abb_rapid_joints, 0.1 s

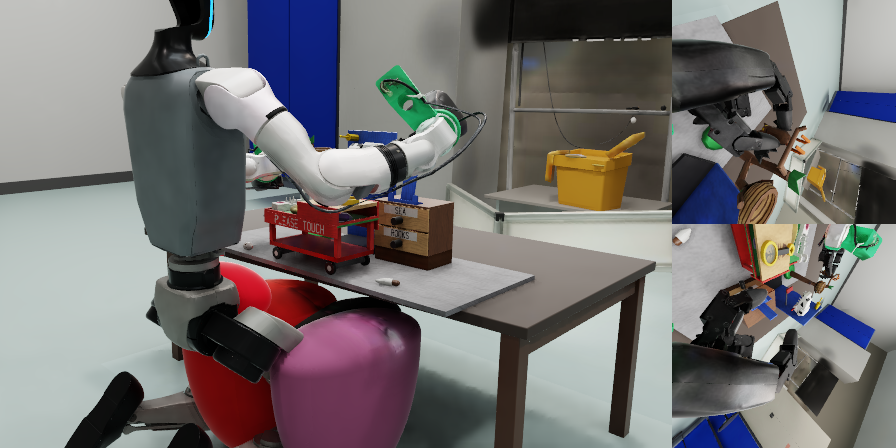R joints -21 -43 -6 18 21 -21 33, 323 -176 290, 12 90 -41, 68 22 70, 59, tips -1 50 135, -3 119 128, -42 41 60. L joints -25 29 -32 12 -54 -12 92, 392 229 203, 100 0 2, 0 -100 -2, 16, tips 6 -76 127, 2 -100 124, -42 -40 59. Camera -521 -933 352, 66 72 -20, 74 -67 0
T_ROB_R: MoveAbsJ [-21.5,-42.9,-6.2,18.1,20.5,-21.4,32.9], vmax, fine, tool0;
T_ROB_R: g_MoveTo 59.4;
T_ROB_R: Set_thumb [-0.6,50.3,135.2];
T_ROB_R: Set_index [-3.1,118.9,128.2];
T_ROB_R: Set_middle [-42.2,41.3,59.7];
T_ROB_L: MoveAbsJ [-25.1,29.4,-31.7,12.5,-54.3,-11.5,92.1], vmax, fine, tool0;
T_ROB_L: g_MoveTo 15.9;
T_ROB_L: Set_thumb [5.9,-75.5,127.1];
T_ROB_L: Set_index [1.7,-99.7,124.1];
T_ROB_L: Set_middle [-42.3,-40.4,59.0];

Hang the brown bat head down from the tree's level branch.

T_ROB_R: g_MoveTo 65.4;
T_ROB_R: Set_thumb [-0.5,50.7,135.2];
T_ROB_R: Set_index [-2.9,118.0,128.1];
T_ROB_L: MoveAbsJ [-24.2,27.5,-30.3,12.9,-52.1,-11.1,92.1], vmax, fine, tool0;
T_ROB_L: g_MoveTo 0.0;
T_ROB_L: Set_thumb [5.8,-75.4,127.1];
T_ROB_L: Set_index [1.6,-99.9,124.2];
